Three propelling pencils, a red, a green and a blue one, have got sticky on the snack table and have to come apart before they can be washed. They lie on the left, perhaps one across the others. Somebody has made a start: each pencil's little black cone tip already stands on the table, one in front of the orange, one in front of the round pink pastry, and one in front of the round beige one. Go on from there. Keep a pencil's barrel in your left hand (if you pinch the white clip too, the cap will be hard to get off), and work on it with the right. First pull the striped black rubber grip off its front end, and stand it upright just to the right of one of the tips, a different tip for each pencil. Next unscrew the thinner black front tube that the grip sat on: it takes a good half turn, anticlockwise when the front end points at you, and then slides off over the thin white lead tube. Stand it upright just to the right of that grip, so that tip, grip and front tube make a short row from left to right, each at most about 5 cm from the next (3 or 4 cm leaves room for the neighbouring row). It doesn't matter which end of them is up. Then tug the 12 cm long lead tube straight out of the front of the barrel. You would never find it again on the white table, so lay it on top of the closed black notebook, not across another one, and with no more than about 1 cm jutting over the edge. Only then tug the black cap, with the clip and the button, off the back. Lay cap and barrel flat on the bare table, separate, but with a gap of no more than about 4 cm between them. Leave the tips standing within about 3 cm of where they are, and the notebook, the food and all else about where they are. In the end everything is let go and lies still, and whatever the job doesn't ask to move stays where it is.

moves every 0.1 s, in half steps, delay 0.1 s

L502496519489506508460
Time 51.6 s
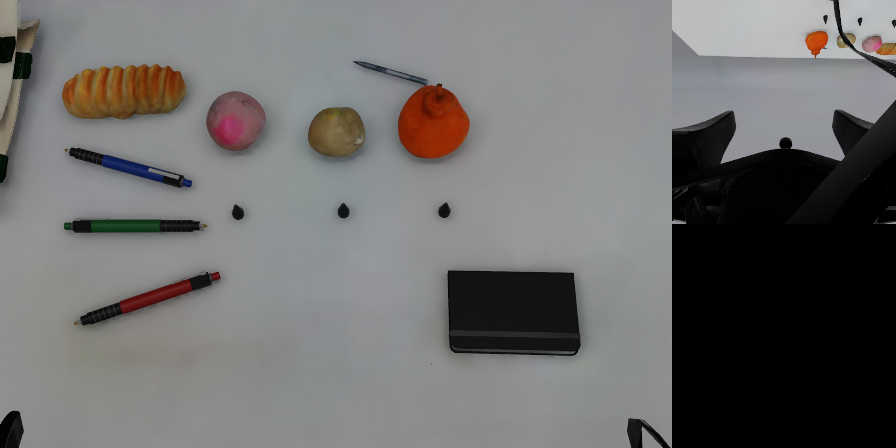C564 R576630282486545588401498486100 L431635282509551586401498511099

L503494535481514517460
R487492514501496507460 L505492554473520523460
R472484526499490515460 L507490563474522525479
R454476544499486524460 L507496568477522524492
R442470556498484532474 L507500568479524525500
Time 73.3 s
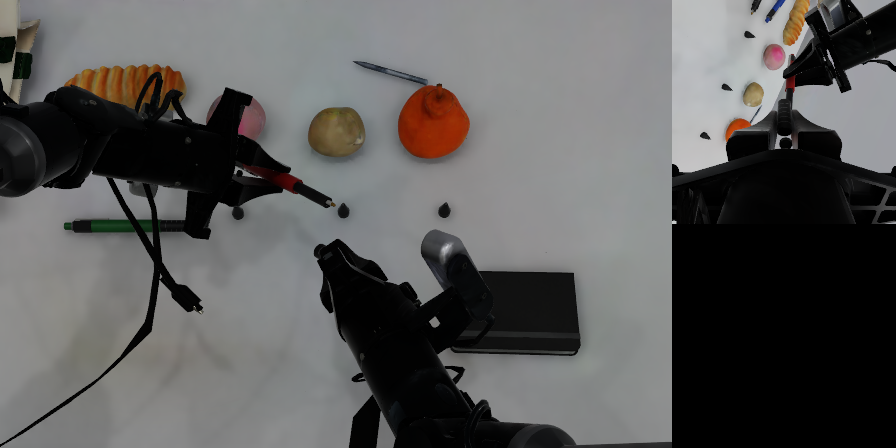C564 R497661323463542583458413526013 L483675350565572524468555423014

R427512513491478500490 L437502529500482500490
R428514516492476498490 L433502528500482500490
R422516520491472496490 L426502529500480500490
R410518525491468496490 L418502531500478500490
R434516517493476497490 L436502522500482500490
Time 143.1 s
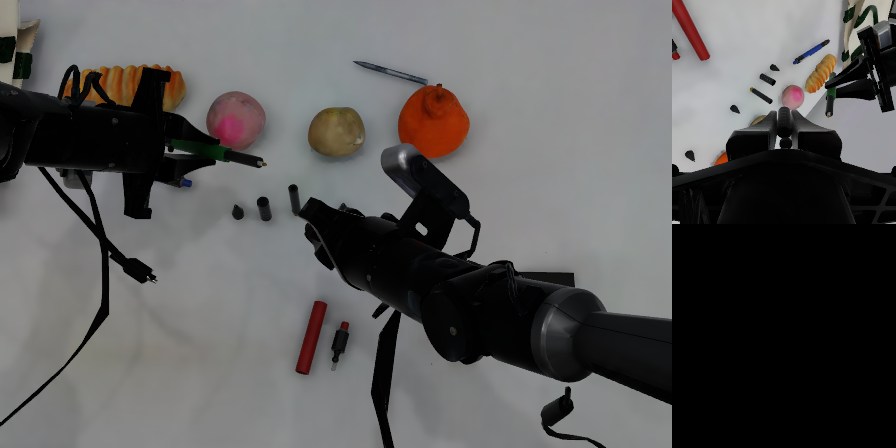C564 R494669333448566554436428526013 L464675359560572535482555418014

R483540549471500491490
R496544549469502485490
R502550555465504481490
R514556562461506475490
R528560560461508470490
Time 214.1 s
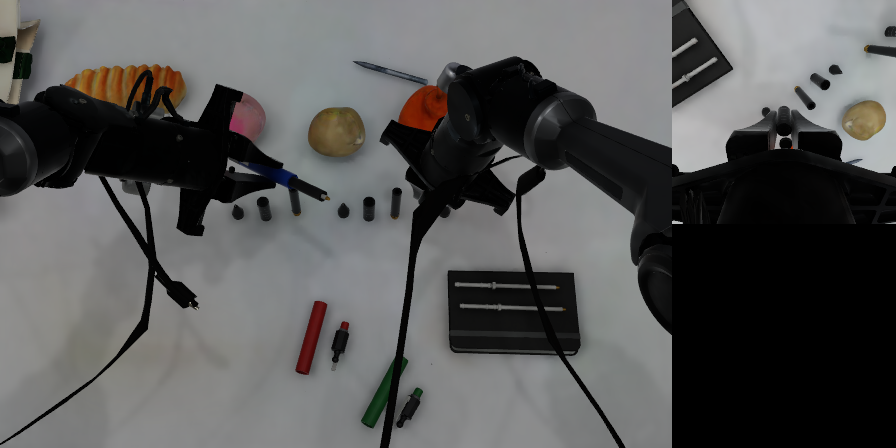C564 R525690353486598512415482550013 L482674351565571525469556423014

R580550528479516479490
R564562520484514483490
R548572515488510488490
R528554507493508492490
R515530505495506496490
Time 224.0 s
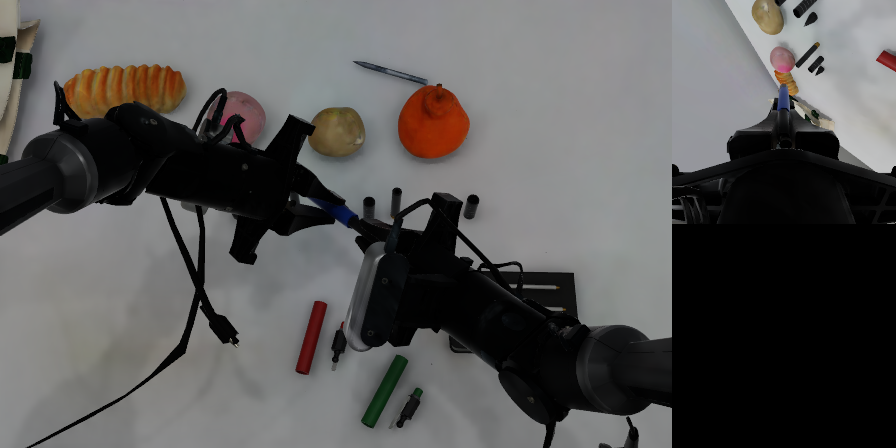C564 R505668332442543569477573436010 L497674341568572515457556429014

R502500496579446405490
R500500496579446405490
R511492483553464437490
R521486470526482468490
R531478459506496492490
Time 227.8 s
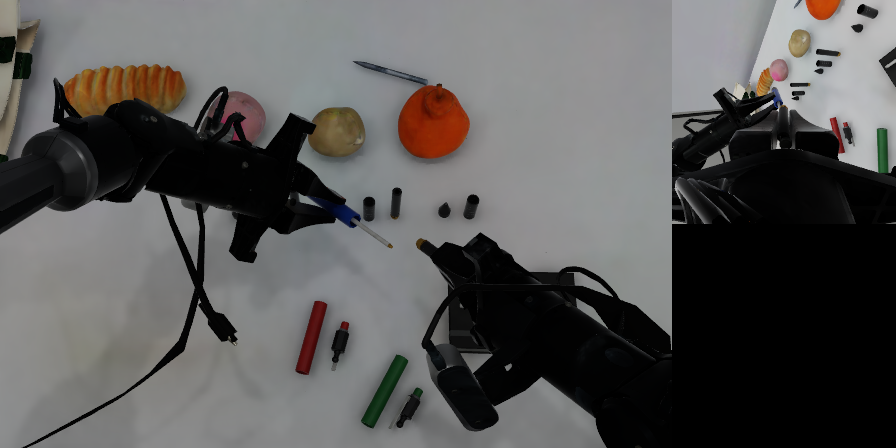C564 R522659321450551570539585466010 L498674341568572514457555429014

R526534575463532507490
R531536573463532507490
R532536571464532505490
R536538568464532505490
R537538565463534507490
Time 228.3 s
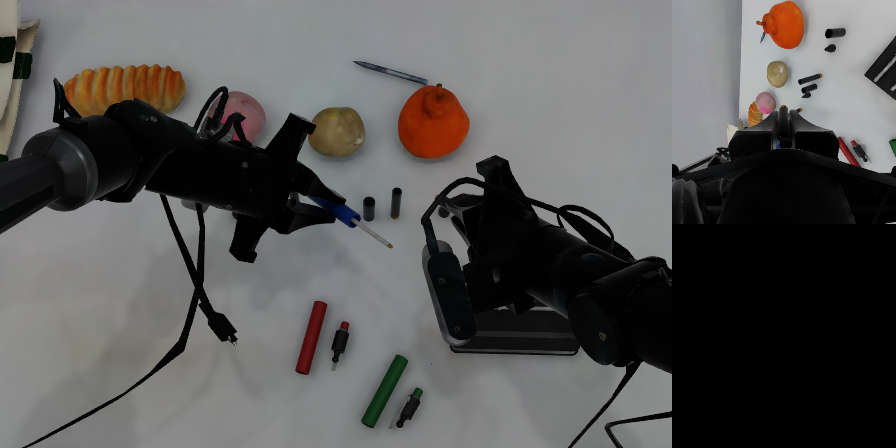C564 R527666337463565566524575439010 L498674341568572514457555429014

R540538559463536509490
R540538555463534507490
R542538551463534507490
R542540547462534504490
R542538542462534504490
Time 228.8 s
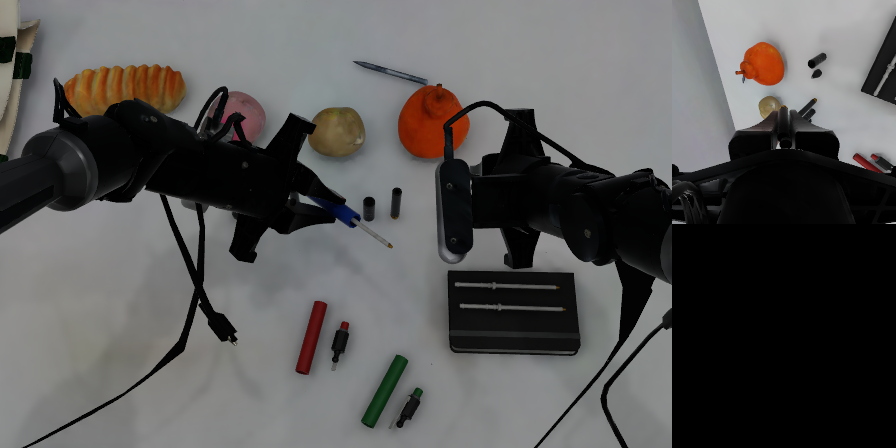C564 R534673349474578556501559419010 L498674341568572514457555429014

R542538538462534504490
R540538533463534502490
R538538527462534501490
R534536521461532499490
R532534516461532499490
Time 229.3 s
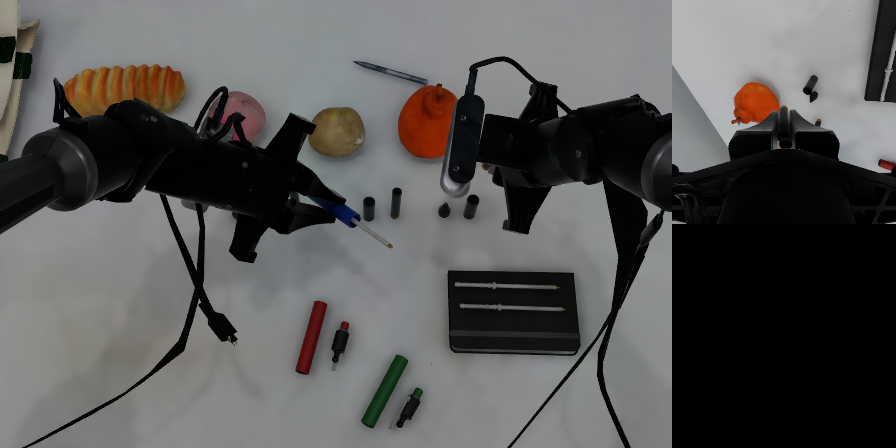C564 R541680357483590540477536410010 L498674341568572514457555429014

R527532509461532497490
R522532504461532494490
R517530497461532492490
R515528492460532492490
R513534486461532490490
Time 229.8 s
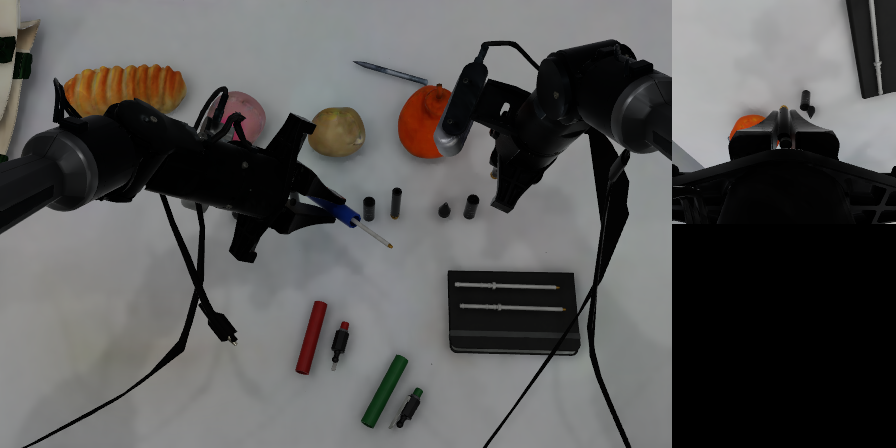C564 R543687359491598519456514411010 L498674341568572514457555429014

R512544484462532486490
R513562486472522489490
R512574488480512490490
R508552493490504493490
R505524498495500496490
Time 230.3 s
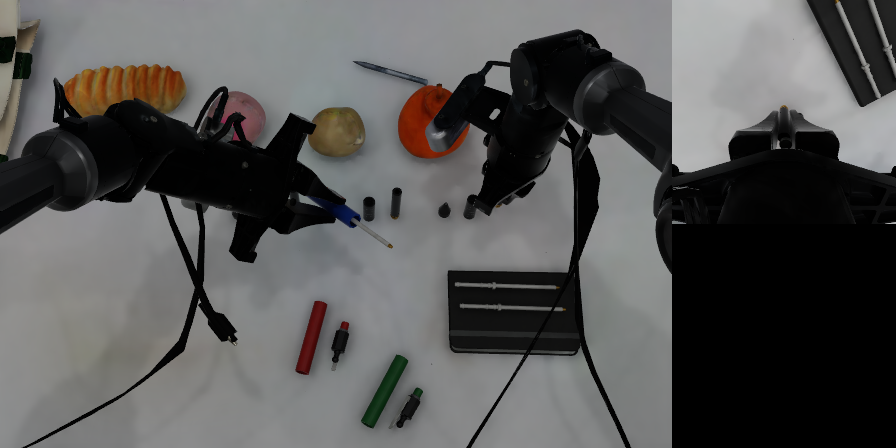C564 R545698356499600500441499419010 L498674341568572514457555429014

R505502504
R504496506
R502496505
R502496505
R503502504
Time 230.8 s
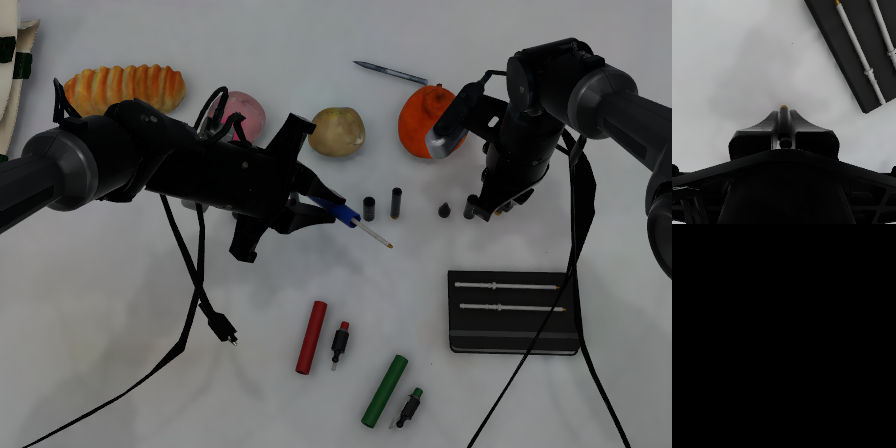C564 R545700356500600499441499420010 L498674341568572514457555429014

R503510499
R502516496
R502518496
R502514496
R502510496
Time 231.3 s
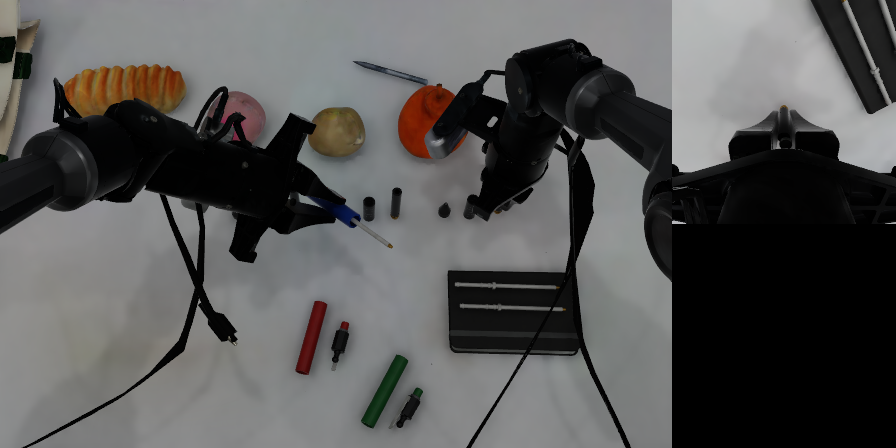C564 R546701357500600500441500419010 L498674341568572514457555429014

R503506495498500499514
R503506495498500499514
R503506495498498499511
R503506495
R503506495
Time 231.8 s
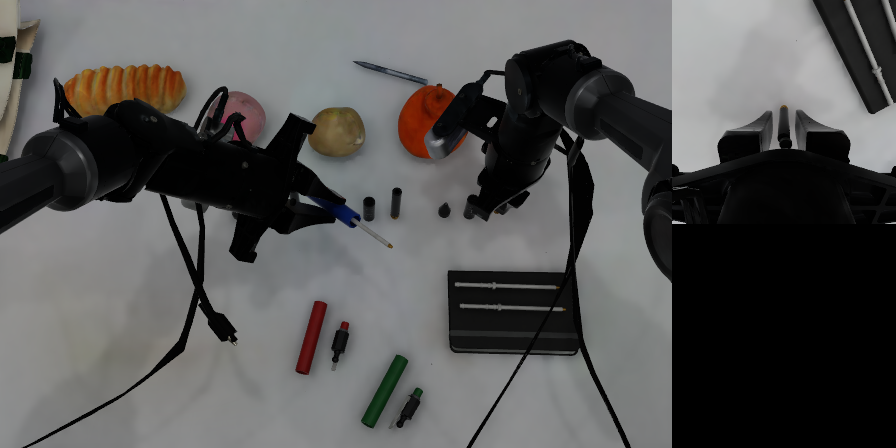C564 R546702357500600500441500419022 L498674341568572514457555429014

R503504495
R502504496
R500474500
R499448502
R500420500499502502500
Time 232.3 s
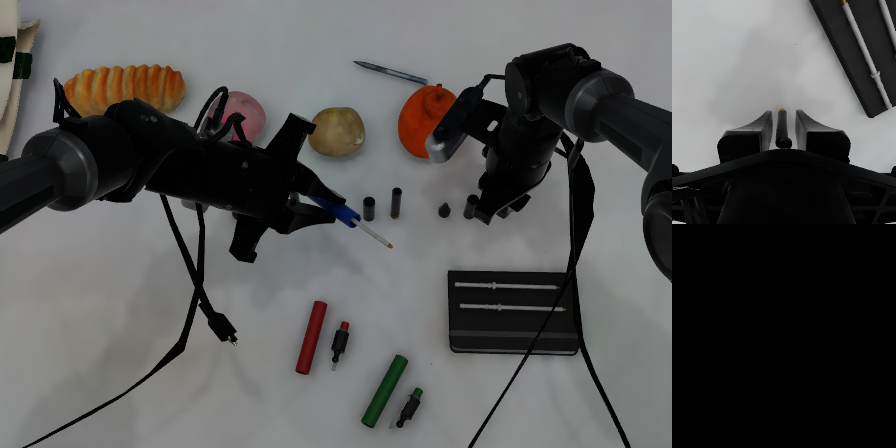C564 R546702356500600499441499419023 L498674341568572514457555429014

R501400503501504503500
R499414502
R506424496502518510509
R513428491502532519509
R520434487502542523500
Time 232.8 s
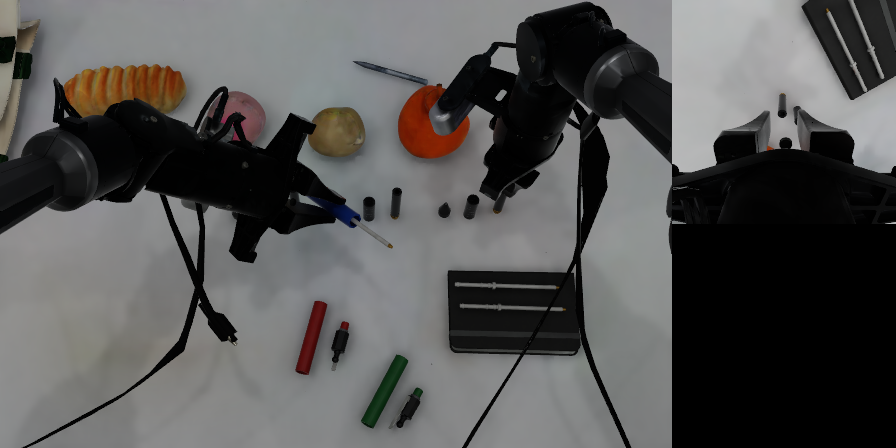C564 R546688356498600500439499420029 L498674341568572514457555429014

R521444484500546527500
R514450480500548527500
R507452481501548530500
R495448478503548530500 L510494494510510498490
R485446475503546530500 L520488487520522496490
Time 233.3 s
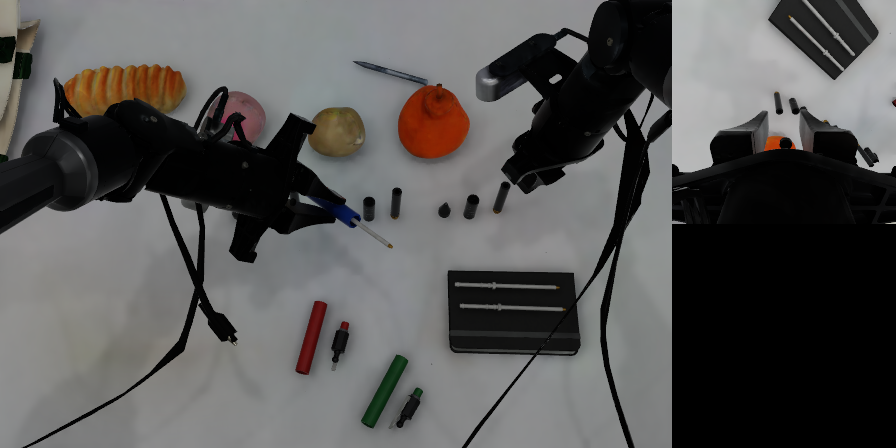C564 R549678352483599502420488441031 L498674341568572514456556430014

R470442465502546532500 L527484482528530493490
R458438458501544534500 L529480476529532492490
R467452471501532525500 L520484481521522494490
R461456470500524522500 L519482485519518494490
R452456461500522522500 L517480488519516494490
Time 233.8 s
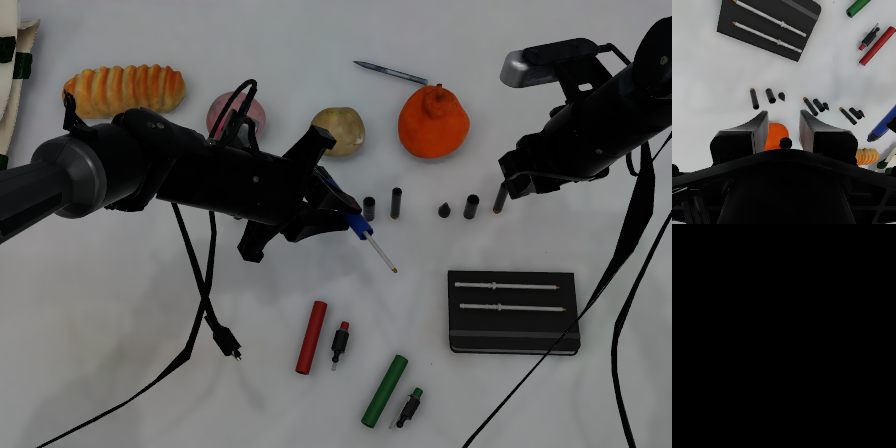C564 R544669344467594509411473464031 L502673338572568512446566448014

R442452450499522524500 L518478486521520493490
R453462464499518520500 L514480489514514494490
R453464464498514519500 L515480487514514494490
R450464456498512519500 L515478487516514494490
R443460443497512521500 L516476485521516493490
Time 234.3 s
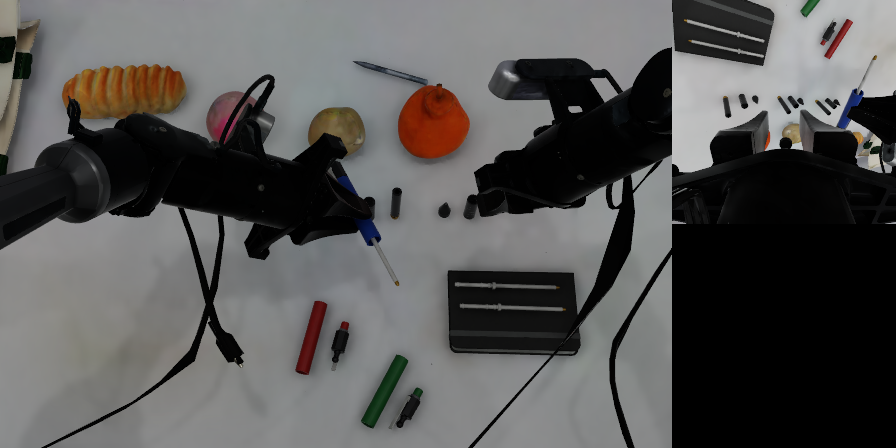C564 R535663336458590512411462474031 L504671337575565511443573462014

R452466457498510517500 L515478487517514493490
R453470455496510518500 L515478487517514493490
R456474454496508518500 L514480489516514494490
R456474452495508515500 L512480488516512494490
R460476458496506513500 L512480488514510494490
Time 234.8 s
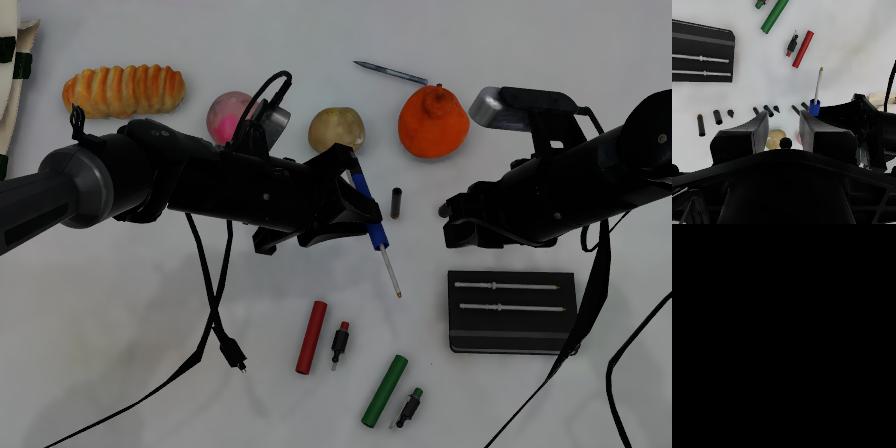C564 R526659325450586511414453479031 L507669335578562511442578477014

R467478466497506512500 L510480489512508494490
R472488480499506511500 L512480490512510493490
R477496489500506509500 L511480492514510494490
R479502497499506506500 L511482492513508495490
R481502498499504506500 L509482491512508494490
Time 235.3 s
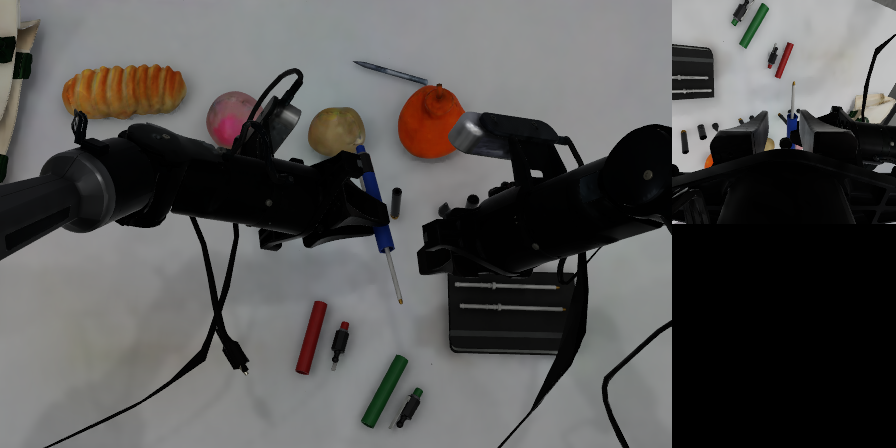C564 R521658319446584510416448482031 L509668334580559511442580487014

R481502498499504506500 L509482491509506495490
R482506496497504505500 L506484492509506495490
R482508496 L506482492510506494490
R487506498 L506484492509506495490
R491504500 L505484494504504495490
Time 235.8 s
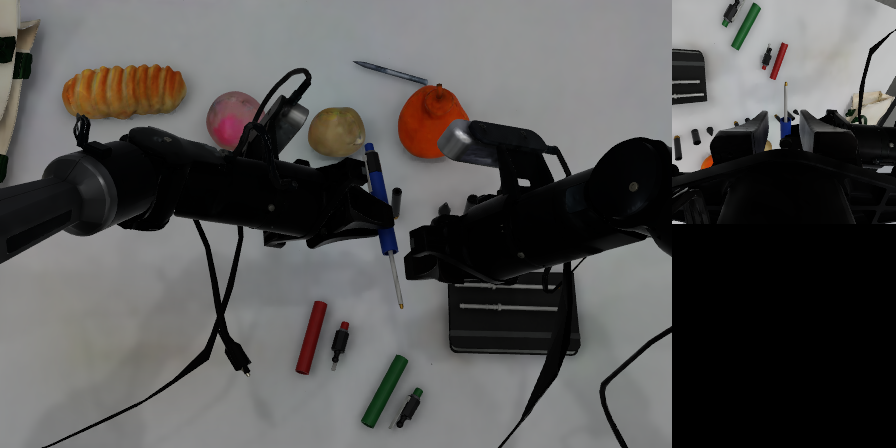C564 R518659318445583511417447483031 L510667333581558511442581495014

R495500502 L504486495
R496498500 L503486495
R496498500 L502486496
R496498500 L502486496
L502488496
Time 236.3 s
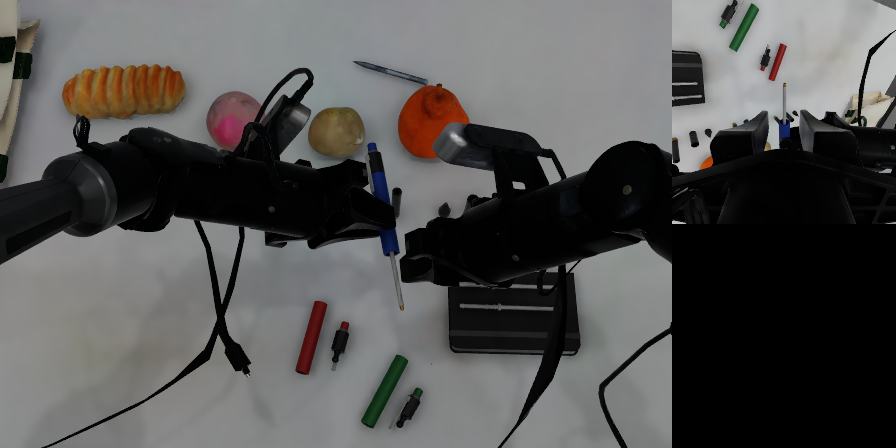C564 R517659318444582511417446483031 L510666333581557510443582497014

L501494498
hold
hold
hold
R489516504
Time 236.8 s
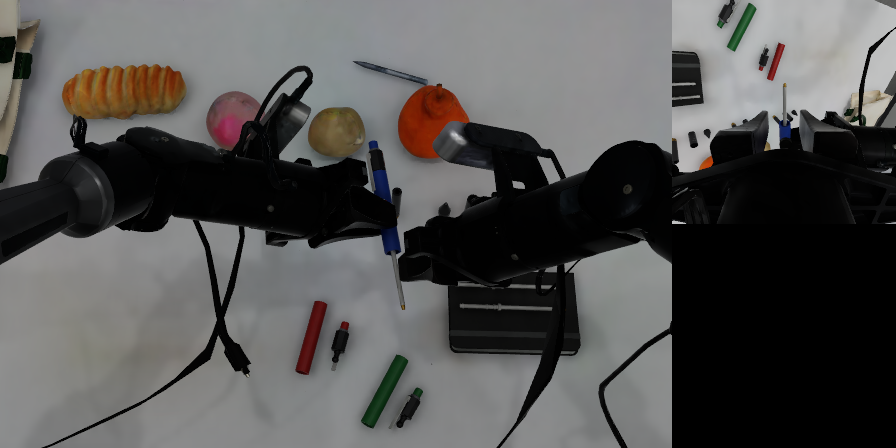C564 R517659318444582511418446484031 L510665333582556511444583497014

R477532507502498501500
R470542508
R469542505
R478530505
R485520504
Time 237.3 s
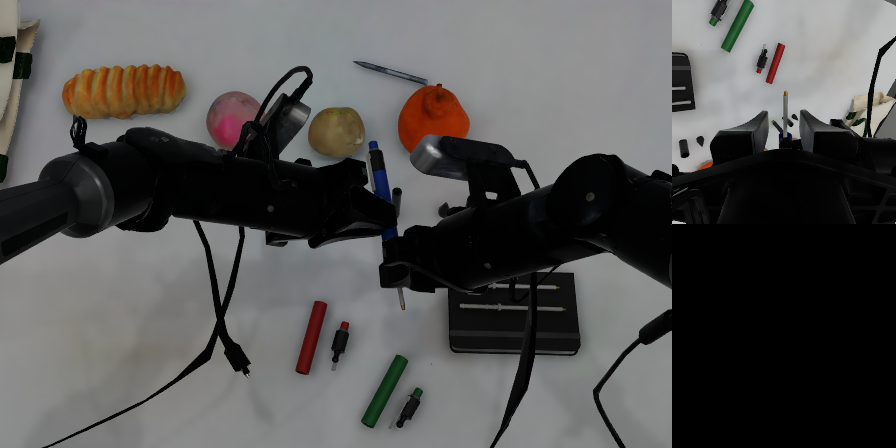C564 R512666319444582511418446483031 L510665333582556511444583497014

R492510503
R496504503
hold
hold
R500498500500500500468
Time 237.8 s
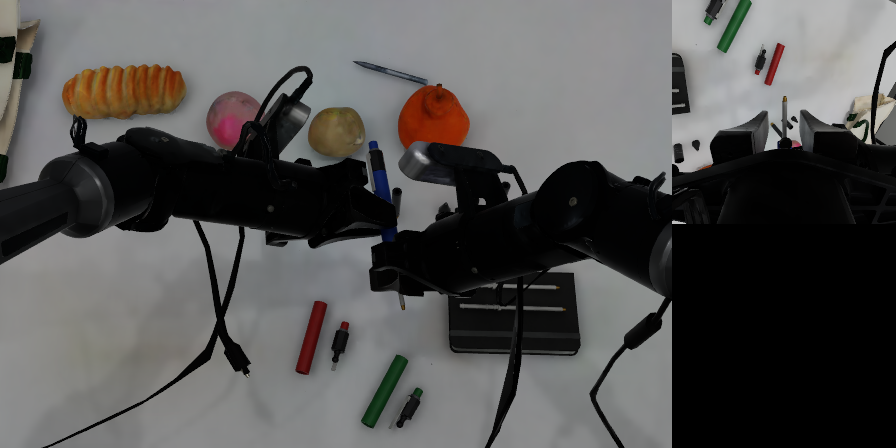C564 R511668319444582511418446483031 L510665333582556511444583497014

R500500500500500500468
R500498500500500500483
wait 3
R502504483494500499497
R501508465490500497497
R503510453484500497497
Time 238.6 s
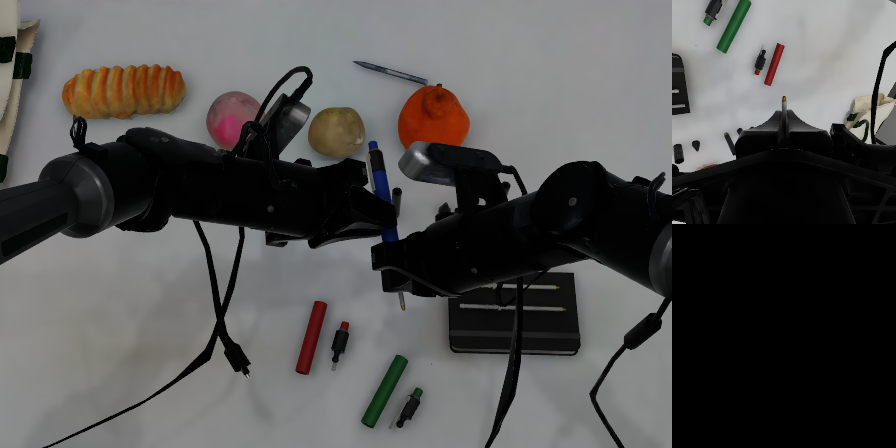C564 R511668319444582511418445483003 L510665332582556510444583497014

R504514442480500495497
R504512451482498496497 L498498508
R503512457486498497497 L499496511
R501512461486496497497 L498496513504496500490
R501512461485496499497 L497496514504496500490
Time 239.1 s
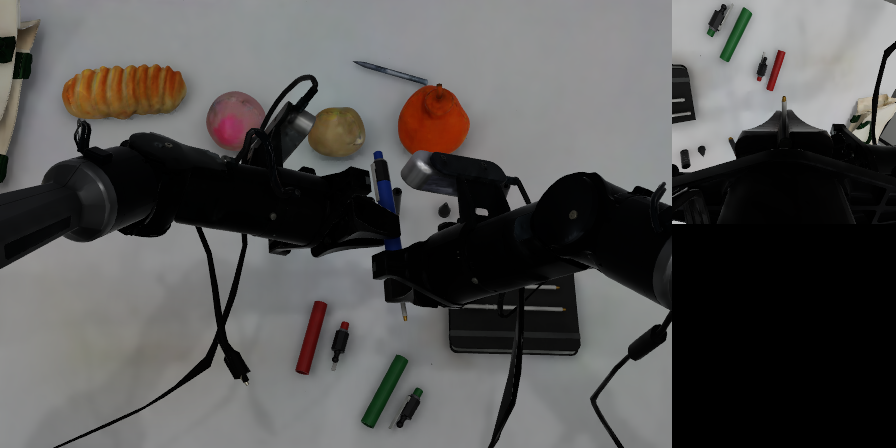C564 R511668317445583511417446486003 L511665330582556508444583497014

R500512462485496499497 L497496514
R500512462487496498497 L498496513
R504512451487496498497 L497496510
R506514436487496498497 L497496510
R505516429487496498497 L497496510
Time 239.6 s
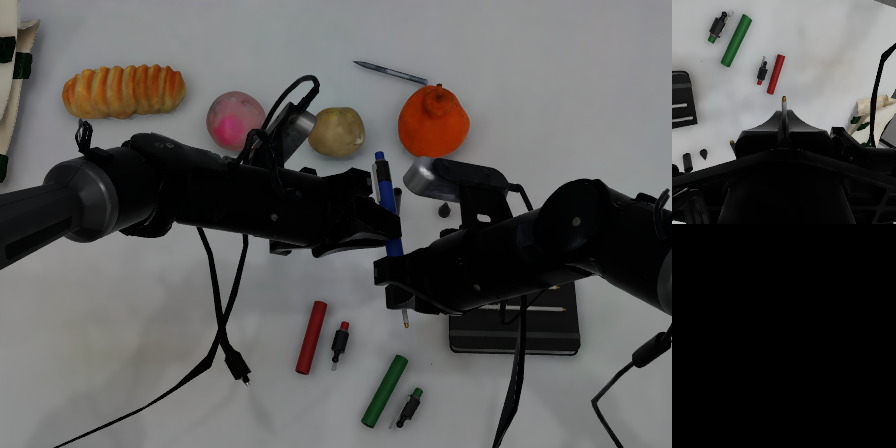C564 R511669313445583508417446487003 L511666331582556509444582497014

R506512445489498499497 L500496504
R505502476 L507496486495504497490
R503492499505506503497 L509502478494506499490
R497484512512506503497 L505506476494506499490
R497484516513506504497 L503508479497506501490
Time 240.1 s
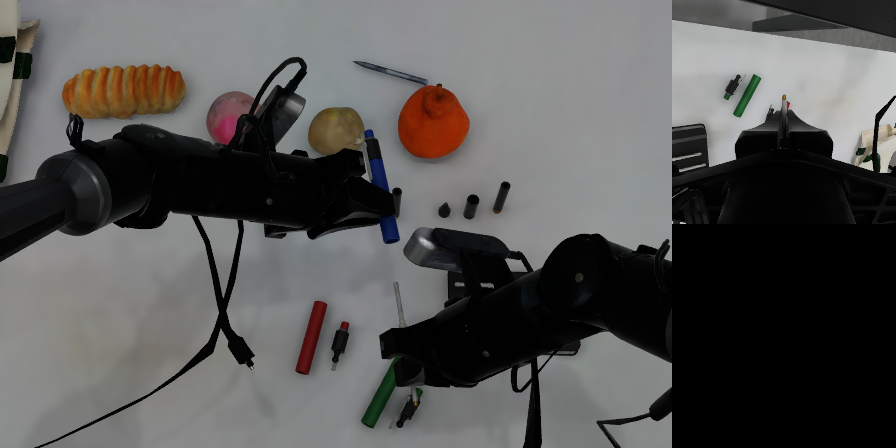C564 R513673298447585496416447490003 L510664335582555514445583497014

R498484519513506504497 L502508483496506503490
R498486519513508504497 L502508487
R497484521513508504497 L500506491
R497484525513508504497 L499504497
R494484530513508504498
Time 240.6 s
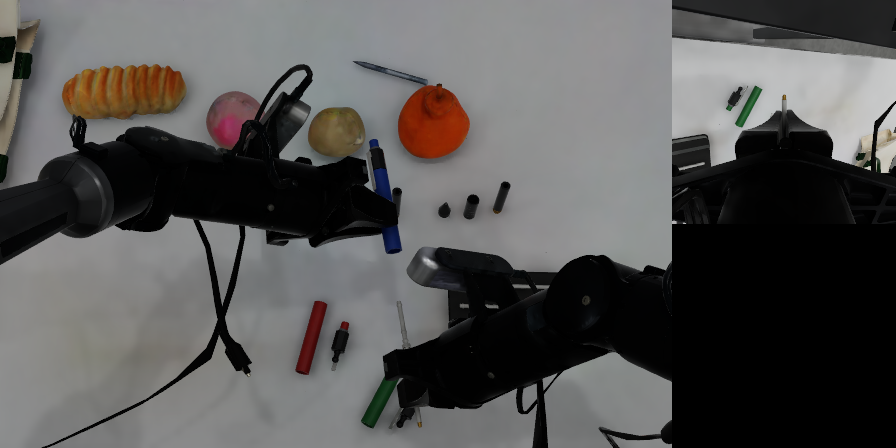C564 R514673293447585494416447491003 L510664333582556511444583497014

R494484535513508504497
R495484538515508505498
R494484539515506505498
R494484539516506503498
R494484539516506503497
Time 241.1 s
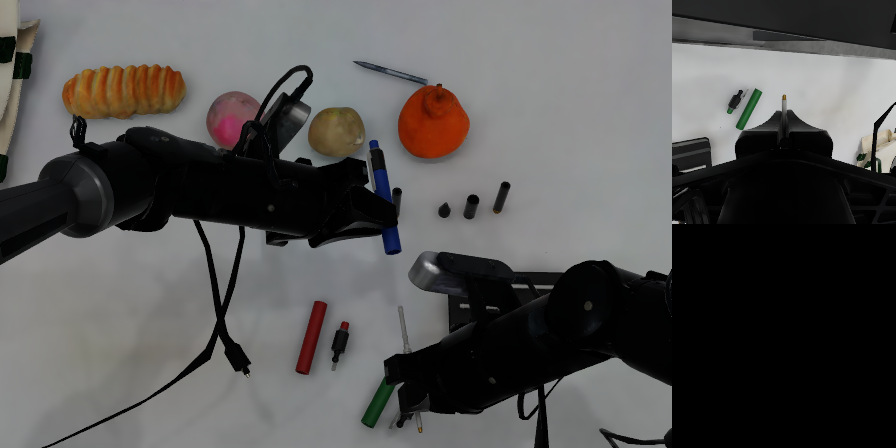C564 R514673293447585494416447492003 L510665333582556511444583497014

R492486534513504504498
R495488524510502503498
R497492514506500501498
R500496509
R500498504
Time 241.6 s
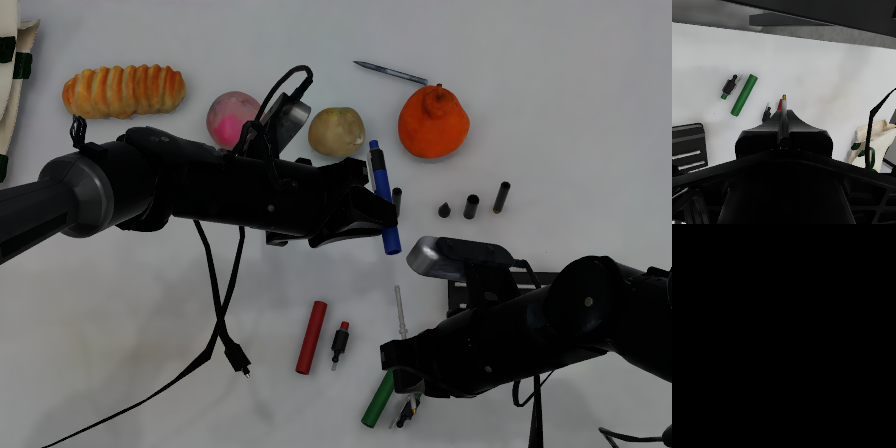C564 R513671297446584500416446490003 L510665333582556511444583497014

hold
hold
hold
hold
R507504481501498498498
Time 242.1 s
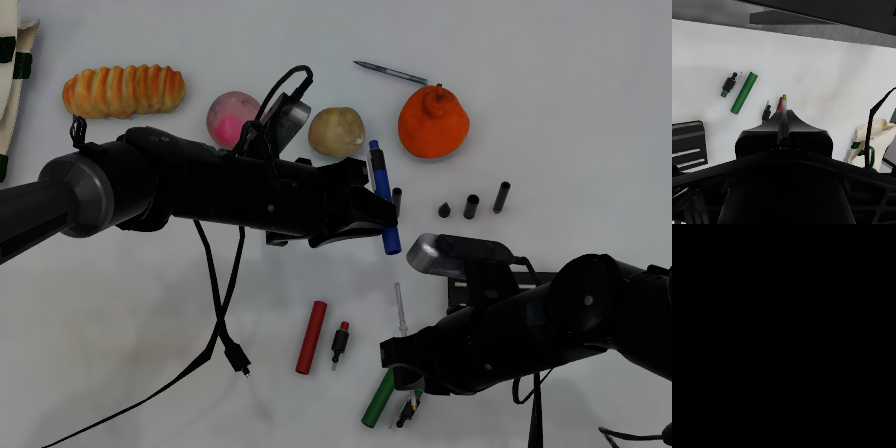C564 R513671297446584501416446489003 L510665333582556511444583497014

R512508461504494497498
R521518470511482492498
R526526488516472485497
R529530509519462483498
R533534518521460479498
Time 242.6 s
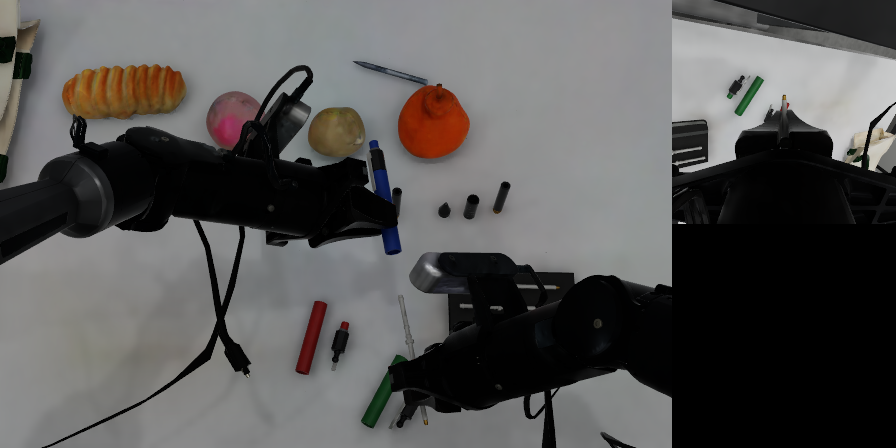C564 R515672295449586502416450479003 L510665333582556511444583497014

R535534524519458478498
R535532524517458479498
R535532524515456478498
R536532522515456478498
R539532521512454479498
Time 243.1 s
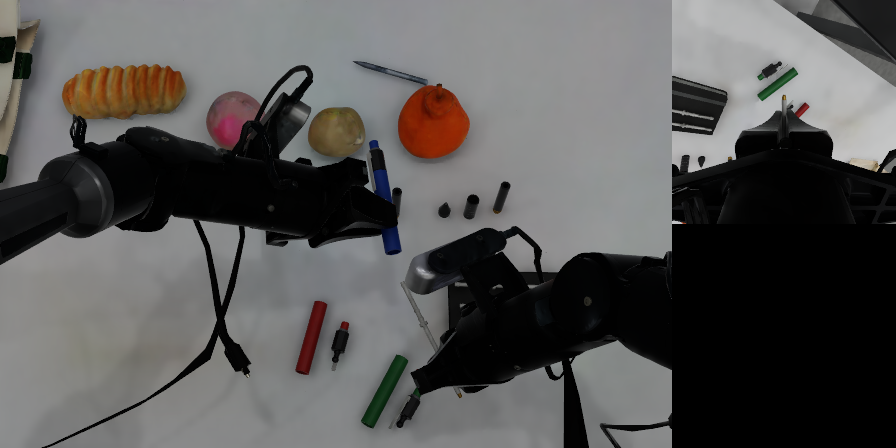C564 R522677301460592503420467450003 L510665333582556511444583497014

R541532520512454479498
R543532521510454478497
R544532519509454478498
R546532520507454477498
R548532521507454477498
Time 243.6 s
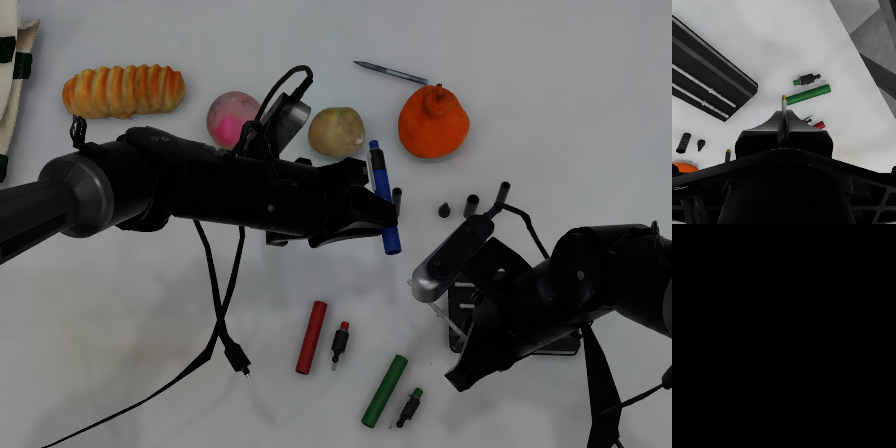C564 R530682307472596503435483426003 L510665333582556511444583497014

R549530519504454478498
R550530520504454478498
R553530519502454479498
R553530519502454479497
R555532520500452478498
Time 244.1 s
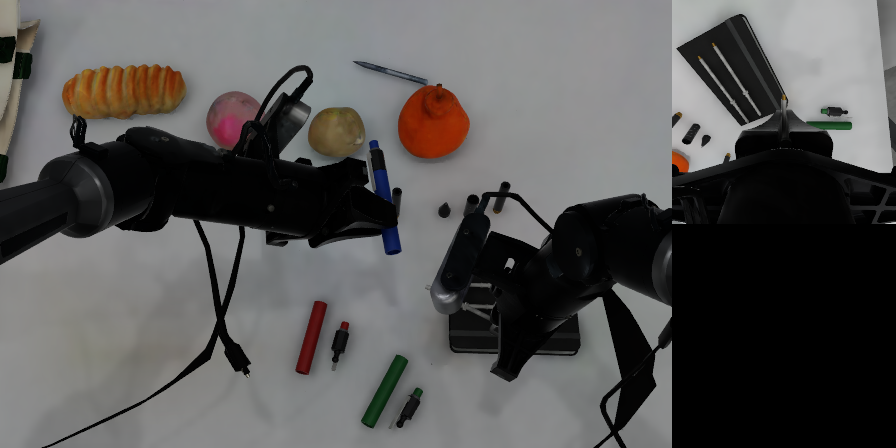C564 R539687313485599503459496409003 L510665333582556511444583497014

R555534520500452478497
R557542519498452477498
R558550517496454476498
R544566510495464482498
R530578506497476488498
